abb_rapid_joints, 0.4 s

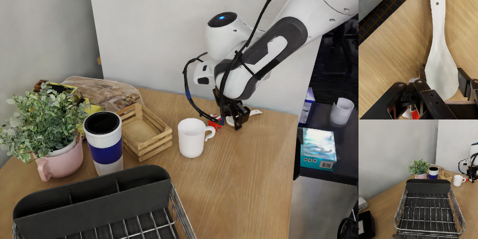R joints -20 43 -11 -102 -5 141 -71, 533 -355 17, -15 -14 -98, -71 70 0, 45. Camera 477 502 736, 19 -74 -64, -97 -25 0
MoveAbsJ [-20.2,43.1,-11.4,-101.6,-5.4,140.6,-71.2], vmax, fine, tool0;
g_MoveTo 45.0;

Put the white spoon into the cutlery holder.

MoveAbsJ [-18.6,38.6,-12.7,-103.5,-6.4,137.1,-69.4], vmax, fine, tool0;
g_MoveTo 4.4;
